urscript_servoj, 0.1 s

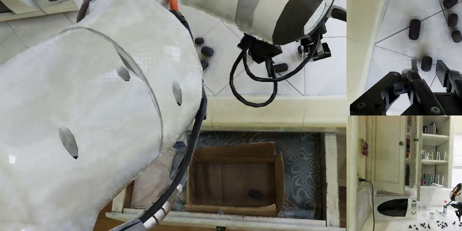R joints -23 34 -27 -97 19 127 42, 470 -481 33, 0 1 -100, 99 -16 0, 33. Camera 174 -311 711, 38 11 -92, -35 -90 -26
servoj([-0.4028, 0.5897, -0.4635, -1.6915, 0.3362, 2.2133, 0.7290])
rq_move(160)

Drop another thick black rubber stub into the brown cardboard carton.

servoj([-0.3906, 0.6204, -0.4724, -1.6879, 0.3428, 2.2385, 0.7729])
rq_move(161)
